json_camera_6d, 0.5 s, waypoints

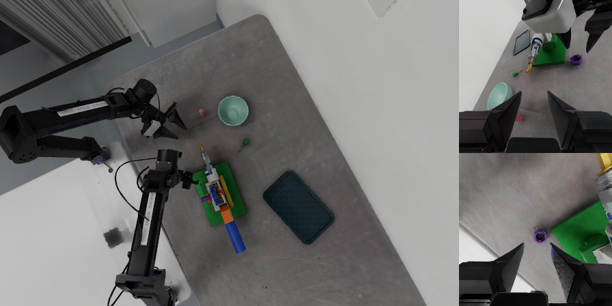R -191 89 856, -1 5 100, 97 23 0, 49. L -182 -76 839, 73 48 49, -68 58 45, 49. Camera 936, 0 -11 -99
{"right": {"position": [-0.191, 0.089, 0.856], "rotation": [0.230, -0.972, 0.052, 0.973, 0.230, 0.002], "gripper": 0.049}, "left": {"position": [-0.182, -0.076, 0.839], "rotation": [0.064, 0.657, -0.751, -0.682, 0.578, 0.447], "gripper": 0.049}}

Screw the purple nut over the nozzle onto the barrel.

{"right": {"position": [-0.190, 0.093, 0.874], "rotation": [0.252, -0.964, 0.088, 0.968, 0.253, -0.005], "gripper": 0.050}, "left": {"position": [-0.186, -0.080, 0.837], "rotation": [0.055, 0.552, -0.832, -0.686, 0.627, 0.371], "gripper": 0.049}}
